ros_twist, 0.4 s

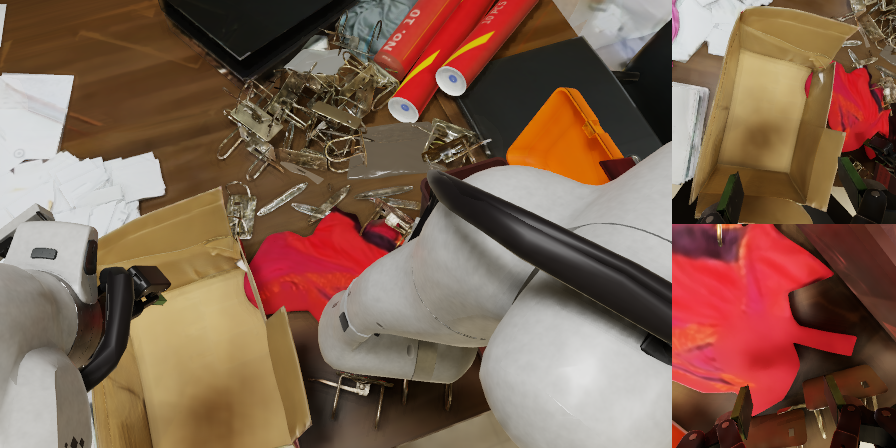R 345 -226 91, 10 -1 -99, -61 -79 -5, 70. L 360 137 381, 29 -14 -95, 35 -90 24, 88. Camera 73 -13 1049, 44 -15 -89, -33 -94 0

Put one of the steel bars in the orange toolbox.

right_twist: {linear: {x: 0.140, y: 0.015, z: -0.006}, angular: {x: -0.04, y: -0.02, z: -0.24}}
right_gripper: {position: 0.057}
left_twist: {linear: {x: 0.000, y: 0.000, z: 0.000}, angular: {x: 0.00, y: 0.00, z: 0.00}}
left_gripper: {position: 0.087}
